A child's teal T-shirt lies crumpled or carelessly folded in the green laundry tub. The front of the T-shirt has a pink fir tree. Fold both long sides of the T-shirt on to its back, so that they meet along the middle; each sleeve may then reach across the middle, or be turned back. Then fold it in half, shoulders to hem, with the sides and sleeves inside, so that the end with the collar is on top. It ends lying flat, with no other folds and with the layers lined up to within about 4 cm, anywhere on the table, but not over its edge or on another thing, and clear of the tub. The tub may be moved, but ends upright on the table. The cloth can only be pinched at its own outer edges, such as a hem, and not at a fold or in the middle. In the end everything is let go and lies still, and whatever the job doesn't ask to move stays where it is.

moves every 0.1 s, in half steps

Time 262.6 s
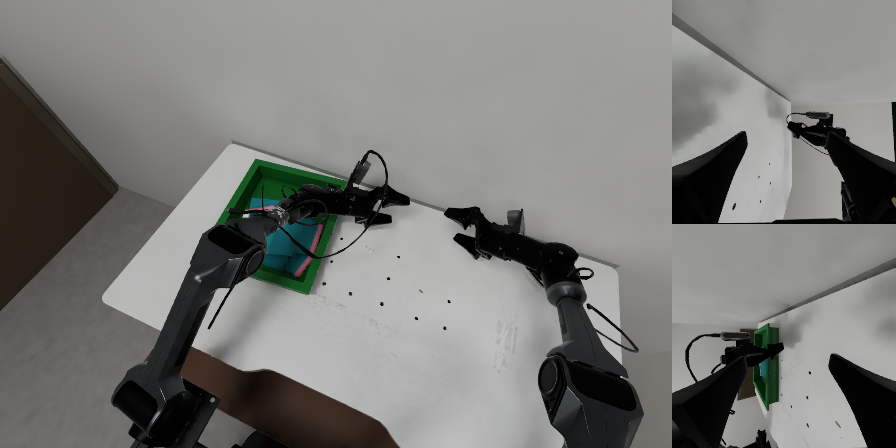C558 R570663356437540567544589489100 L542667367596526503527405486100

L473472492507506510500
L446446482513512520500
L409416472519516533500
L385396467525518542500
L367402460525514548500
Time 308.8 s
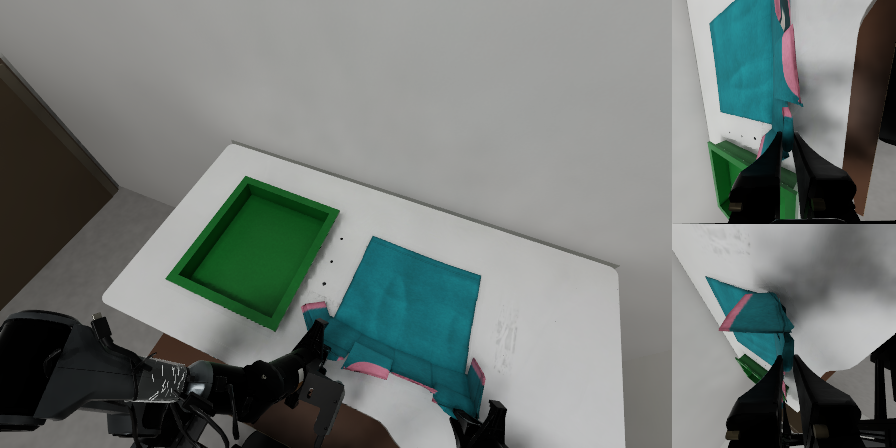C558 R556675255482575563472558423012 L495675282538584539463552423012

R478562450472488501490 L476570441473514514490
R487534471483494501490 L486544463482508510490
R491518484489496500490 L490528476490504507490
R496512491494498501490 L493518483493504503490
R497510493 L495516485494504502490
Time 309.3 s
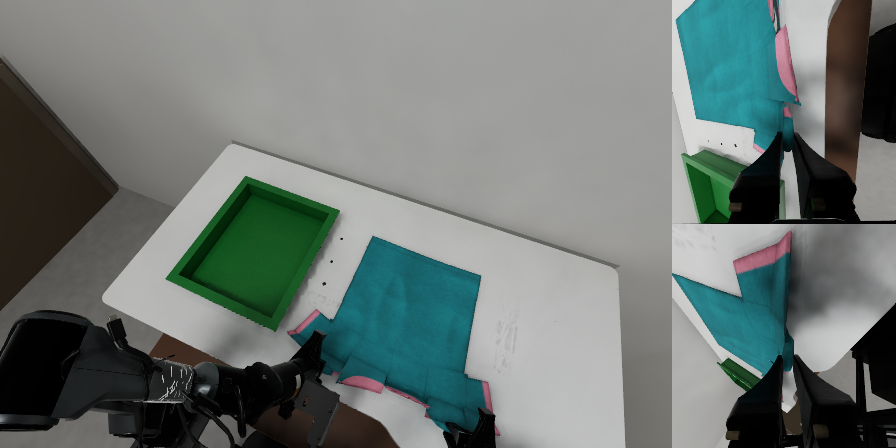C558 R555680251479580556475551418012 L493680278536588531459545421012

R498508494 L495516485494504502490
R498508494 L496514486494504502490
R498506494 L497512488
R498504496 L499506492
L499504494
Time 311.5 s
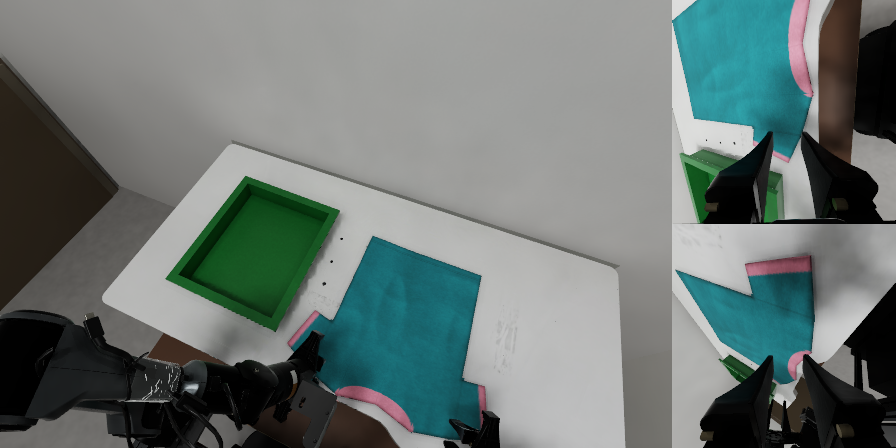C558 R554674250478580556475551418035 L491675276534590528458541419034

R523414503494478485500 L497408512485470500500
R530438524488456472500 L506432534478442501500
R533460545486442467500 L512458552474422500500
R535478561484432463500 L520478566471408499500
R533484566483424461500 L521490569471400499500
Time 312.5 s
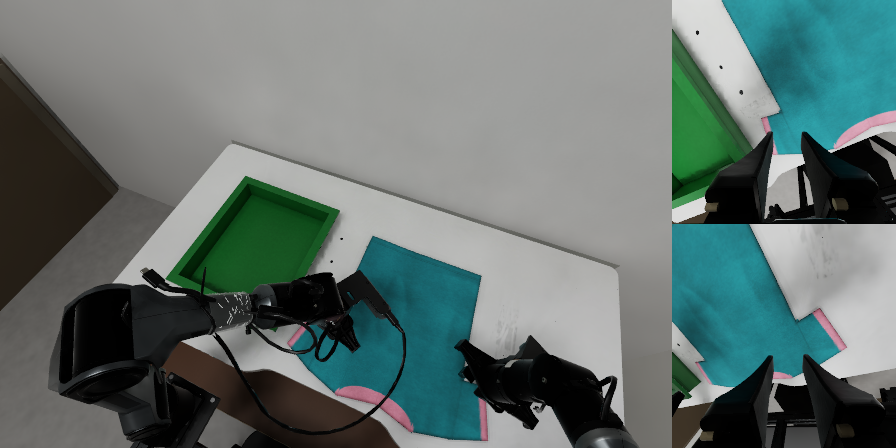C558 R565672272484598512567520429035 L500672301504599514564509424034

R539574584487424464500 L532580578469406498500
R532556569492438471500 L524564561475424498500
R526540554497452477500 L520546546482442499500
R515516535501472487500 L510522522491468500500
R509502525504486494500 L506506508496484500500
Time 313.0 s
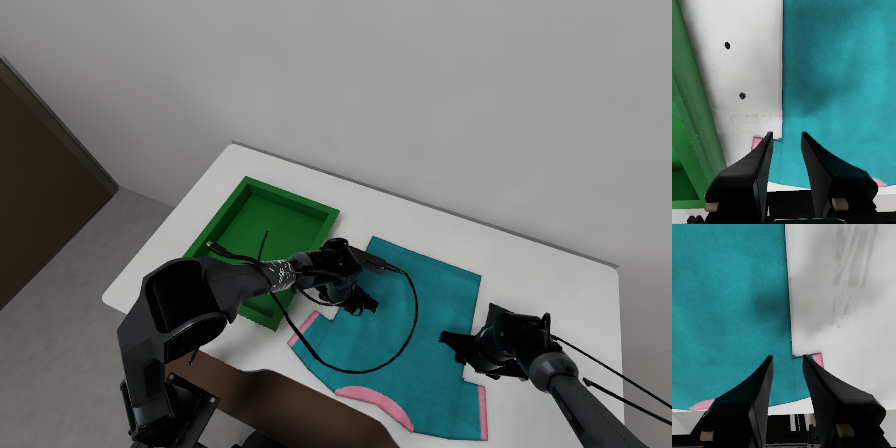C558 R570684281496600500590503456035 L504684312501600502590500457034

R505496517506494498500 L502498504499494498500
R503494516507496497500
R502494514507498497500
R504494514506498498500
R503494512
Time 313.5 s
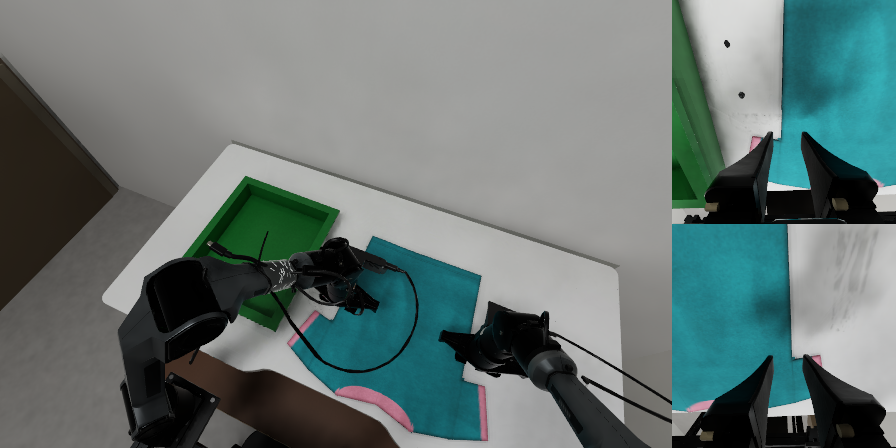C558 R570683282497600500591503458035 L504684312501600502591500458034

R500494511
R501496506
R500498504
hold
hold
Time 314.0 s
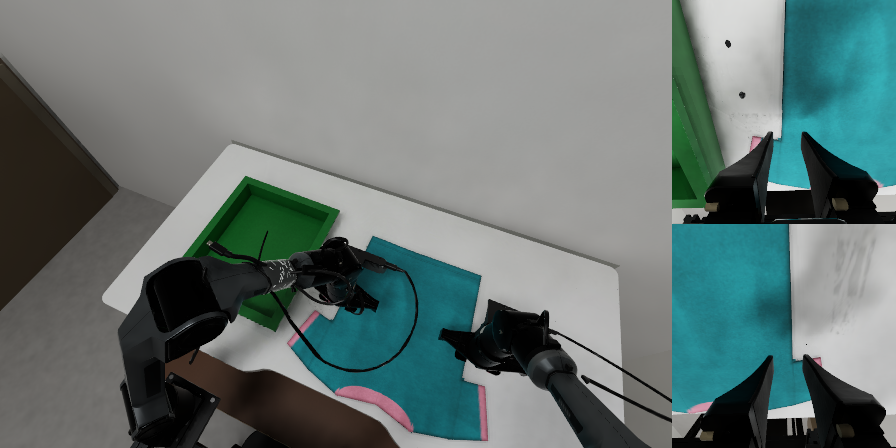C558 R570683283498600502591503458035 L504684312501600501591500459034

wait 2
R506518508 L505518507
R510536518 L509536516
R511552519 L507552517
R511560515 L510562518
R509550507 L509552511
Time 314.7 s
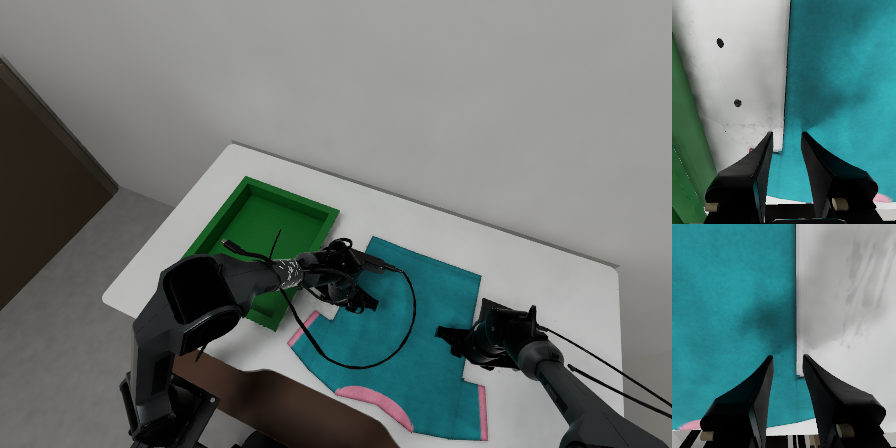C558 R571690286498600502591503459035 L505691314500600501592500460034

R508536503 L507538506
R508520499500500500466 L505522502500502500466
R507512495498500501466 L503514501500502500466
R506510493498500501481 L503510501500502500481
R505510491496500500489 L503508501500502500489
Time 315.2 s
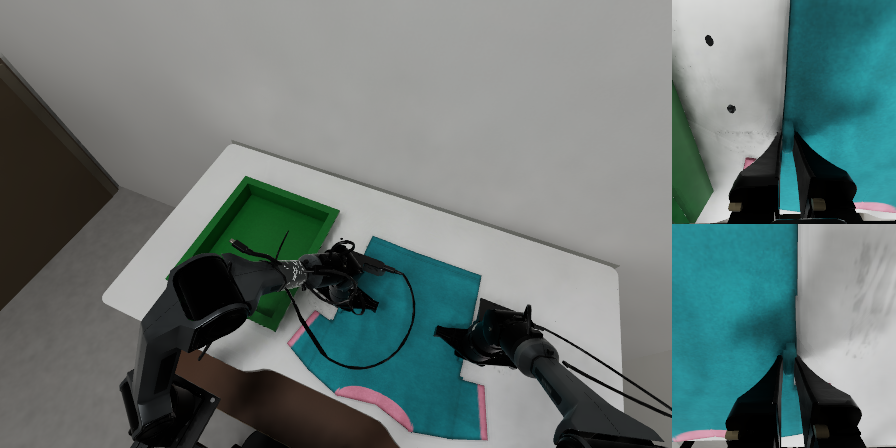C558 R571693287498600504591503459012 L505694314500600501592500461012

R505510491496500500489 L503508501500502500489
R505508491496502502489 L503508501502502499489
R505506491 L503506501
R504504494 L501506502
R499504494 L498504501
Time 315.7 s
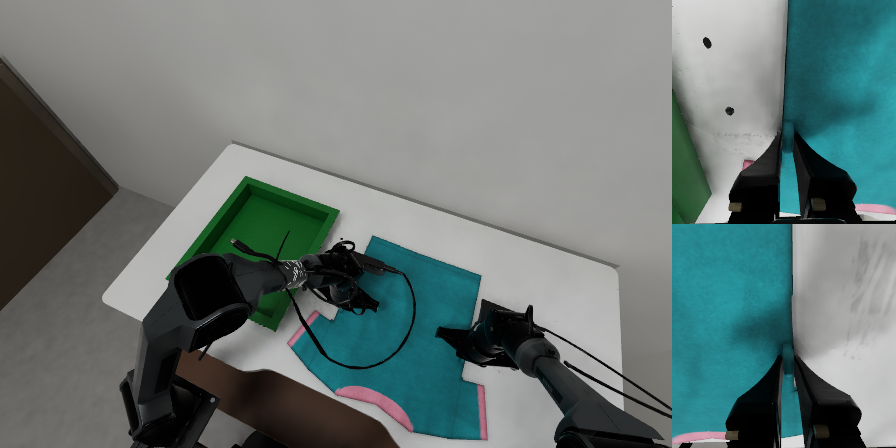C558 R572694287498600503591503459012 L506694314501600501592500460012

R498504494 L498504501
R497502497 L497504499
L497504499
L497504499
L497504499
L497504499
L497504499
L497504499
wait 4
R504490509 L501492508
R507480517 L505482517
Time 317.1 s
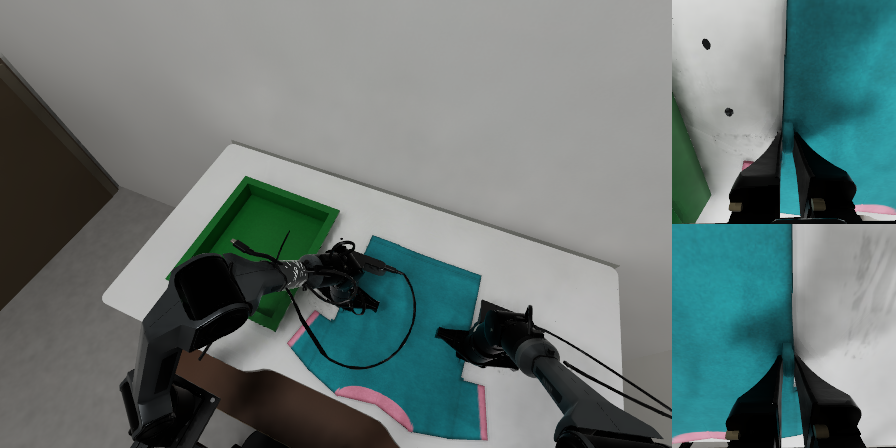C558 R572694287498600503591503459012 L506694315501600501592500460012

R510478524 L510480522
R513482525 L512480528
R510490518 L516444517
R507494510 L520410506
R504494505 L535370491503498497490
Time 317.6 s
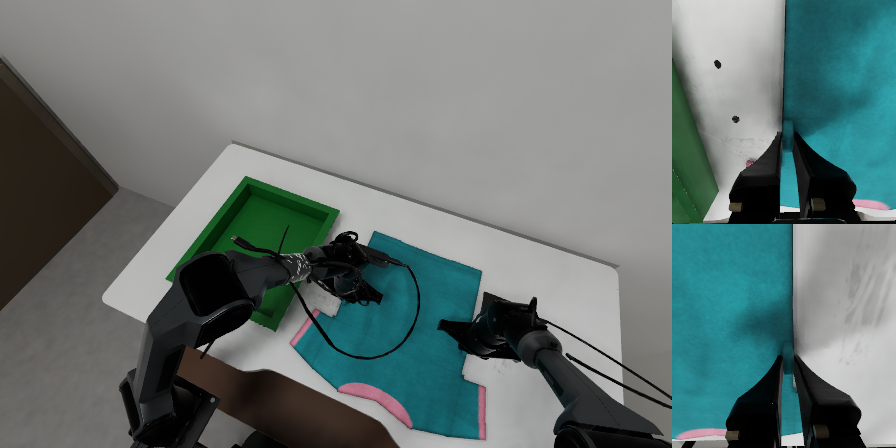C558 R573692290498600503591503459012 L508689318499600501592501460012

R503494503 L549342483506498493490
R503494503 L574342470508498488490
R503494503 L585354461509498485490
R503494503 L601402452507500486490
R501496502 L611442445507502486490
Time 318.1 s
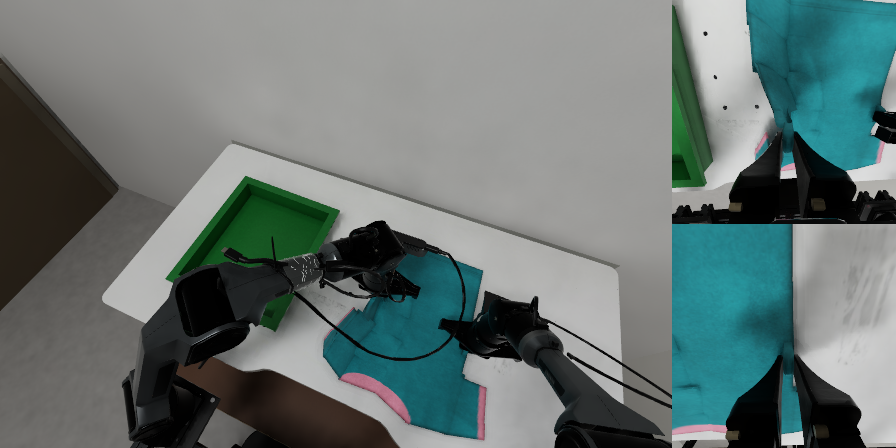C558 R574691290498600503591503459012 L525666312507600506591496459012

L606500447506502493490
L598538449506500498490
L567544464505498502490
L544534476506498504490
L526504489504498500534
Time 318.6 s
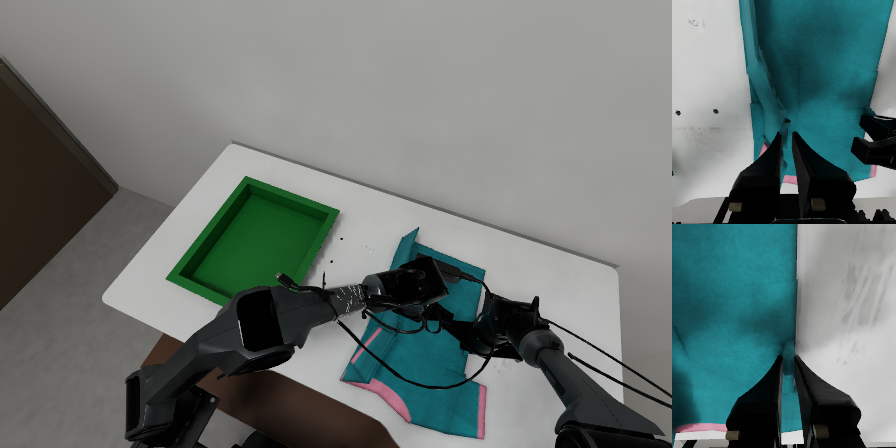C558 R574691290498600502591503458012 L540676305504599510591500458016

L519492494503498497534
L512488493500498496524
L511478495499498494505
L511470495501498493500
L511470495501498493500
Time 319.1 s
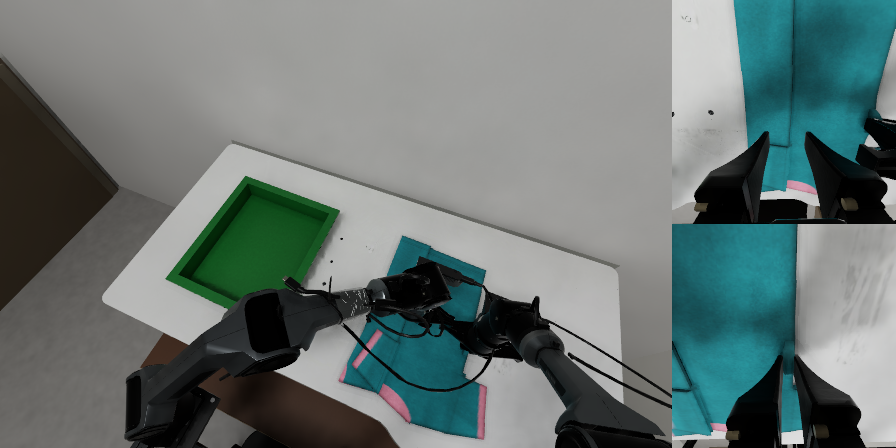C558 R574691290498600502591503458012 L541679304503599510591501458044

L509474496499498494500
L502440499499500487500
L493408503499502483500
L468392521502506480500
L445392539503508481500
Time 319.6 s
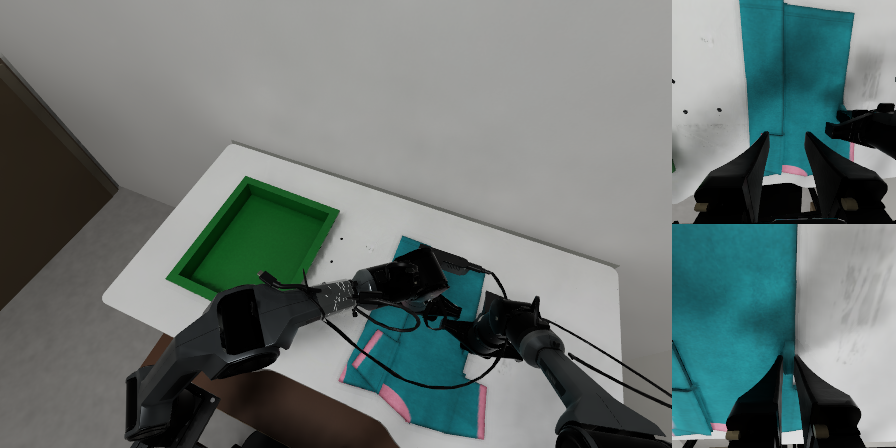C558 R574691290498600502591503458012 L540663305515598511590491457044

R494466502499500498490 L410420563508512488500
R487434506500500496490 L387442577511514495500
R472398510499500494490 L370462576514516498500
R459380511500500491490 L361470571515516500500
R442386517500500489490 L354478555518518501500
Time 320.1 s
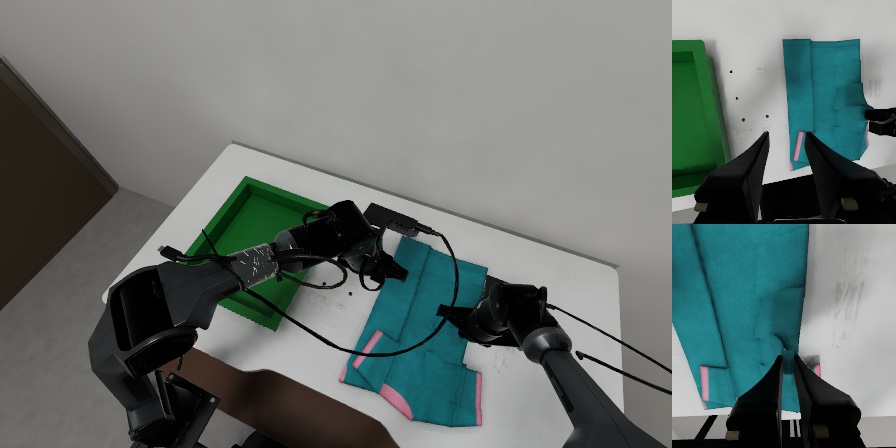C558 R568674294500600505591502458012 L515649320520596518585491449044

R429398522501500487490 L351482543518518501500
R414442529500498485490 L351492528519518503500
R404478535497498484490 L353500518519518505500
R409532535494498481490 L384506509515514504500
R418570531490498478490 L414508503511512504500
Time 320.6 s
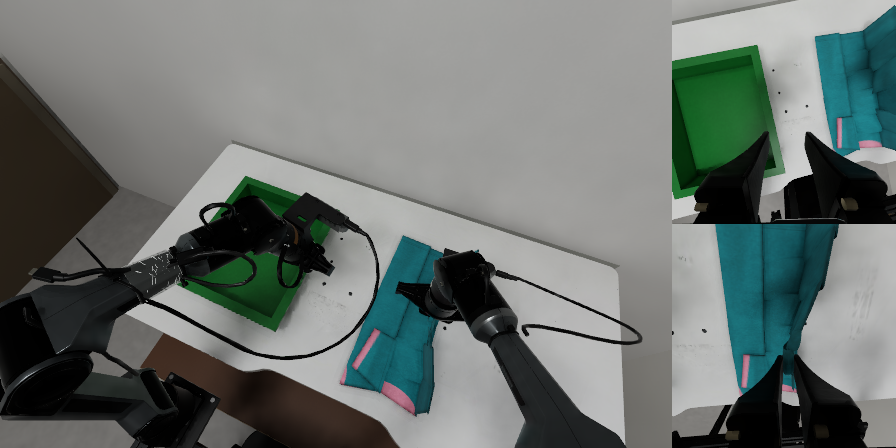C558 R548666302508599507592495461012 L486646325521594527579500439044

R446578521490500478490 L452508501505506502500
R471568513491502480490 L480508500
R492540506495502485490 L493508499
R505520502498502490490 L496508500
R508508499498500494490 L496508500
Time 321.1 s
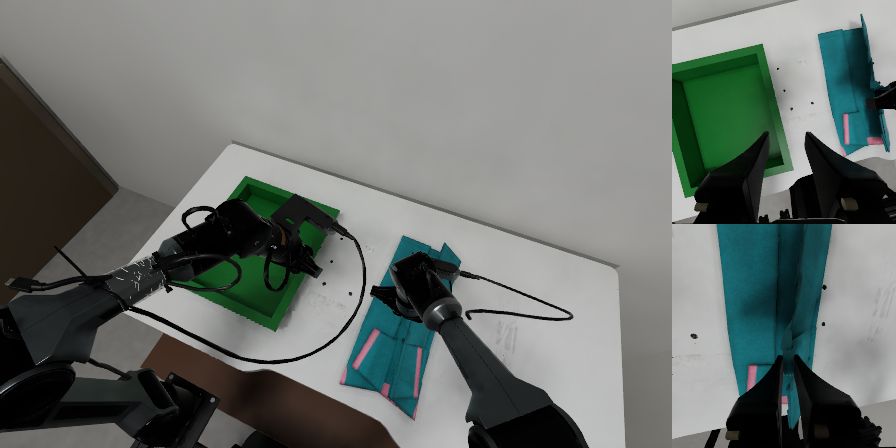C558 R541676304516599503591486461012 L483646325522593529578501438044

R508506499 L495508498
R506506499 L497508499
R506506499 L497504499
R506504498
R506504498
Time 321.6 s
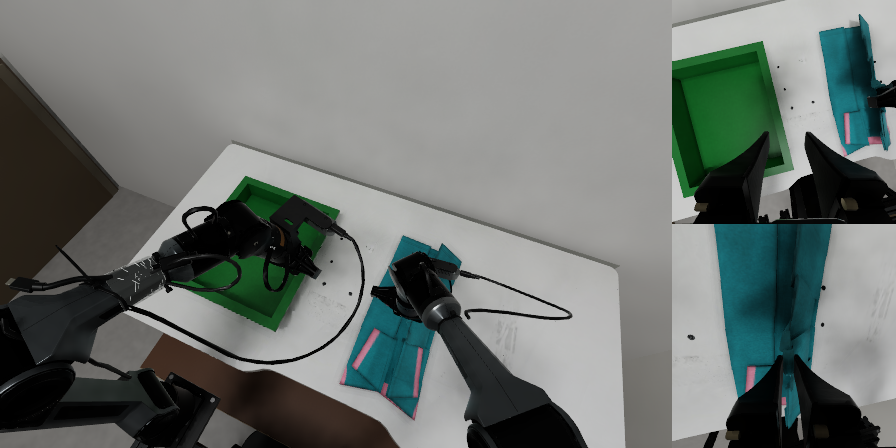C558 R542676304517598502591485461012 L482647325521594528578501438044

hold
hold
hold
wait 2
R500500500500500500530
R500500500500500500530
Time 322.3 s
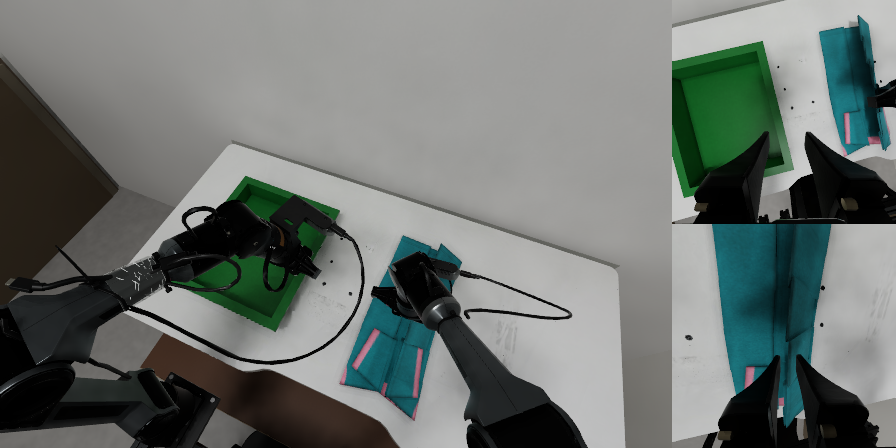C558 R542676304518598502591484461028 L482647325521594528578501438044

R500500500500500500521
hold
hold
hold
hold
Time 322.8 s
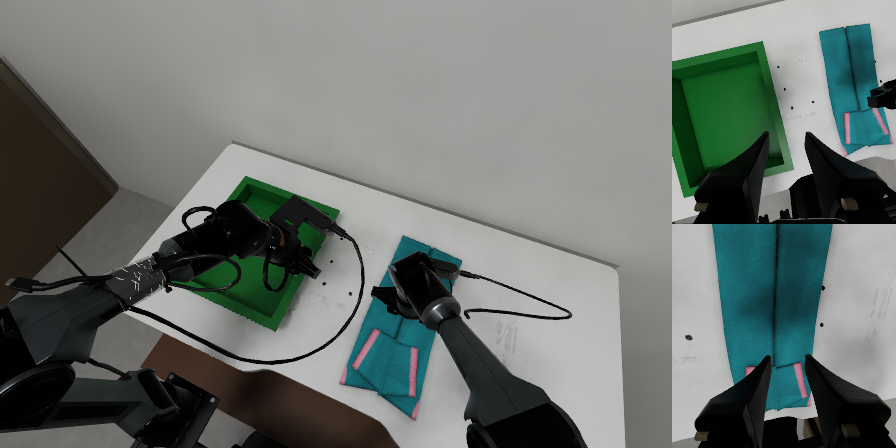C558 R542676304518598502591484461040 L482647325521594528578501438044

R503468497507500506500
R506438493514500511500
R489434479516510526500
R470446467513520540500
R437492445502544556500
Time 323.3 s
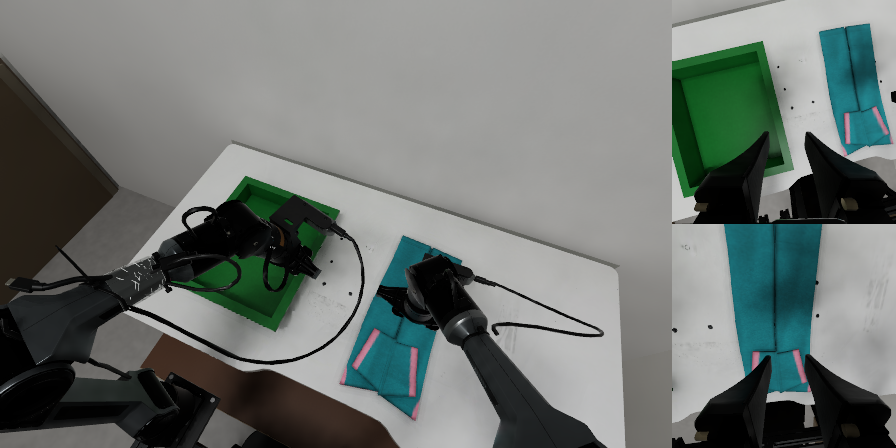C558 R540667299506600507589498455040 L482647325521594528578501438044

R412526429495562563500
R406542423486582567494
R406540425483594566494
R421530434479604562494
R435524441476610556500
